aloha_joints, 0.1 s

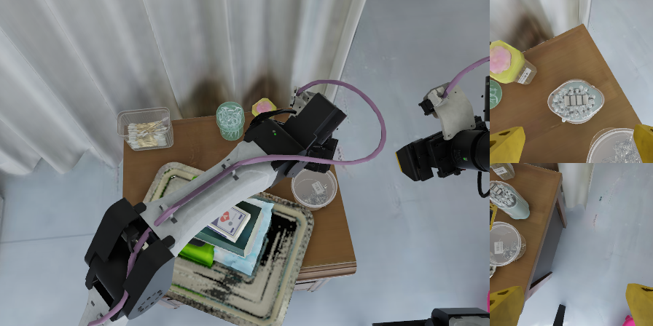R joints -3 72 70 -58 -12 -20, 303 -291 221, 49 18 -85, 34 -94 0, 79. L joints -52 127 110 -43 -16 -25, 377 -92 126, 52 -22 -82, -38 -92 0, 86. Camera 16 26 847, 41 -1 -91, -7 -100 -2
[-0.899, 2.211, 1.927, -0.746, -0.277, -0.428, 0.91, -0.049, 1.258, 1.224, -1.021, -0.212, -0.349, 0.84]

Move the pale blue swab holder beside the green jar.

[-0.884, 2.252, 1.927, -0.700, -0.265, -0.415, 0.92, -0.049, 1.258, 1.224, -1.020, -0.212, -0.349, 0.85]
